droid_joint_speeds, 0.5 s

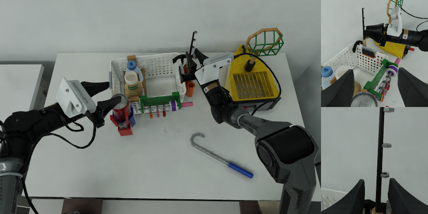R joints 24 119 -65 1 -53 0, 521 -67 198, 92 39 5, 39 -92 -1, 26. L joints 11 70 -50 -81 62 97, 315 164 304, 59 -75 -29, -78 -62 0, 49. Camera 3 14 854, 44 3 -90, 2 -100 -3

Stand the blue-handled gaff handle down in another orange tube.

[0.05, -0.62, 0.33, 0.00, 0.83, -0.25, 0.70, 0.00, 0.00, 0.00, 0.00, 0.00, 0.00, 0.45]
